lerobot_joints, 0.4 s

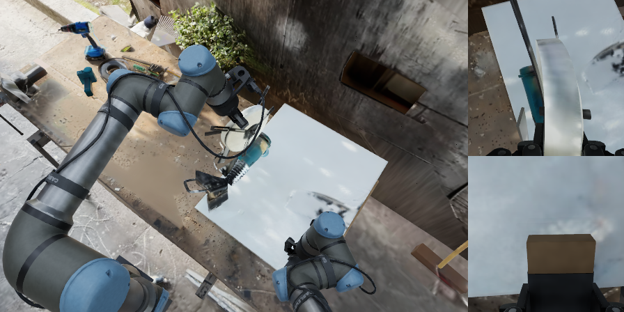R joints -42 -101 -116 -58 100 57, 381 -102 84, -17 3 -99, -17 -99 0, 52. L joints -84 -89 -84 -81 76 28, 569 244 427, 30 -24 -92, -42 -90 9, 28. Camera 85 -30 1200, 42 26 -87, 53 -85 0
{"right_j1.pos": -42.2, "right_j2.pos": -100.8, "right_j3.pos": -116.4, "right_j4.pos": -58.4, "right_j5.pos": 99.8, "right_j6.pos": 56.7, "right_grip.pos": 60, "left_j1.pos": -83.8, "left_j2.pos": -89.3, "left_j3.pos": -83.6, "left_j4.pos": -81.4, "left_j5.pos": 75.9, "left_j6.pos": 28.0, "left_grip.pos": 33}

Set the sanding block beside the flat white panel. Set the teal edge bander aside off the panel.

{"right_j1.pos": -37.4, "right_j2.pos": -95.2, "right_j3.pos": -125.6, "right_j4.pos": -49.5, "right_j5.pos": 101.4, "right_j6.pos": 84.1, "right_grip.pos": 15, "left_j1.pos": -70.3, "left_j2.pos": -82.0, "left_j3.pos": -90.1, "left_j4.pos": -82.3, "left_j5.pos": 75.8, "left_j6.pos": 27.6, "left_grip.pos": 0}
